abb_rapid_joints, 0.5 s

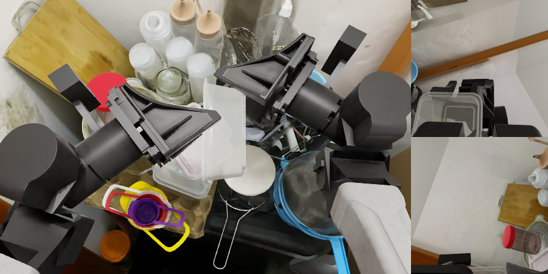R joints 11 103 76 39 -59 82, 405 53 384, 32 94 11, 32 0 -95, 74. L joints -4 61 44 28 32 -77, 331 53 405, 80 -58 15, -29 -17 94, 5. Camera 125 -6 729, 48 15 -86, 28 -96 -1
T_ROB_R: MoveAbsJ [11.0,103.0,75.5,39.0,-59.2,82.4], vmax, fine, tool0;
T_ROB_R: g_MoveTo 74.0;
T_ROB_L: MoveAbsJ [-3.7,61.5,43.7,27.6,32.1,-77.3], vmax, fine, tool0;
T_ROB_L: g_MoveTo 5.1;

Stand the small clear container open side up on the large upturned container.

T_ROB_R: MoveAbsJ [10.0,105.1,79.1,37.8,-60.2,82.8], vmax, fine, tool0;
T_ROB_R: g_MoveTo 73.9;
T_ROB_L: MoveAbsJ [-3.7,61.5,43.5,27.9,32.1,-77.3], vmax, fine, tool0;
T_ROB_L: g_MoveTo 0.0;
